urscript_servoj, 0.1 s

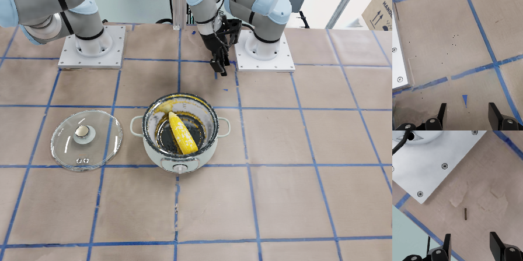R joints -60 -136 147 -101 -90 -195, -89 -574 117, 0 0 -100, 71 -71 0, 48. L joints -128 -77 -136 -65 114 -112, 217 167 116, 13 40 -91, 95 -30 0, 52. Camera 867 0 804, -49 6 -87, 3 100 6
servoj([-1.0453, -2.3699, 2.5690, -1.7608, -1.5645, -3.3983]) # right
rq_move(115) # right
servoj([-2.2260, -1.3427, -2.3774, -1.1412, 1.9882, -1.9625]) # left
rq_move(104) # left

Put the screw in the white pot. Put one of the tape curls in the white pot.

servoj([-1.0339, -2.2538, 2.7347, -2.0429, -1.5645, -3.3868]) # right
rq_move(168) # right
servoj([-2.1862, -1.4960, -2.4994, -0.8553, 1.9910, -1.9386]) # left
rq_move(161) # left
